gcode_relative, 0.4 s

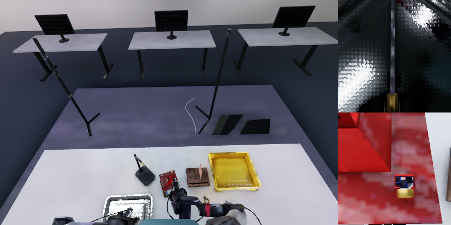R 303 -31 102, 61 20 -77, 32 -95 0, 7. L 147 298 18, 40 -39 -83, -70 -71 -1, 11. Camera -84 -27 1337, 69 3 -73, 1 -100 -3

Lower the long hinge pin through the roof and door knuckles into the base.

T1 G91 G1 X0.0 Y0.0 Z0.0 A0.0 B0.0 C0.0 S0.0
T2 G91 G1 X-0.1 Y-0.7 Z13.5 A0.0 B0.0 C0.0 S0.0
